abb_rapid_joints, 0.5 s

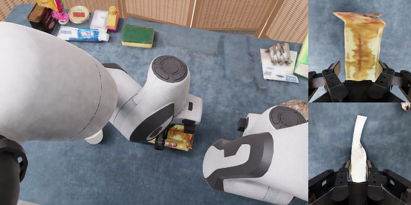R joints 10 6 -8 -165 5 170 -46, 338 -246 22, -2 0 -100, -3 -100 0, 28. L joints -35 13 1 -142 1 154 9, 393 -11 56, -1 2 -100, -100 -3 1, 71. Camera 99 -42 823, 45 8 -89, 18 -98 0
T_ROB_R: MoveAbsJ [10.2,6.0,-8.3,-165.0,5.2,169.7,-46.5], vmax, fine, tool0;
T_ROB_R: g_MoveTo 28.2;
T_ROB_L: MoveAbsJ [-34.9,13.0,1.3,-142.2,0.6,154.1,9.0], vmax, fine, tool0;
T_ROB_L: g_MoveTo 70.7;

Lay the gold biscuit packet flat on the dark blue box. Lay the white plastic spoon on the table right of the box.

T_ROB_R: MoveAbsJ [9.7,6.5,-7.5,-165.9,6.4,172.6,-48.4], vmax, fine, tool0;
T_ROB_R: g_MoveTo 0.4;
T_ROB_L: MoveAbsJ [-34.3,14.4,0.6,-141.7,-0.3,156.0,10.6], vmax, fine, tool0;
